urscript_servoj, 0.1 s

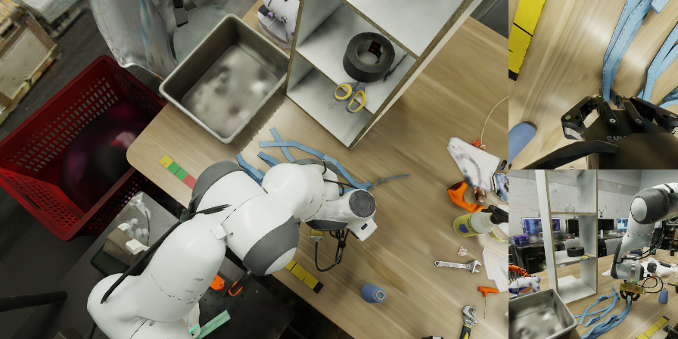R joints -1 47 -17 -117 38 160 6, 520 -203 21, -1 0 -100, 81 58 -1, 19. Camera 224 -94 1320, 19 15 -97, 64 -77 1
servoj([-0.0122, 0.8199, -0.2896, -2.0346, 0.6677, 2.7873, 0.1016])
rq_move(195)

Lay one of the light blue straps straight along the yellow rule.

servoj([-0.0014, 0.7971, -0.3040, -2.0437, 0.6550, 2.7714, 0.1123])
rq_move(255)
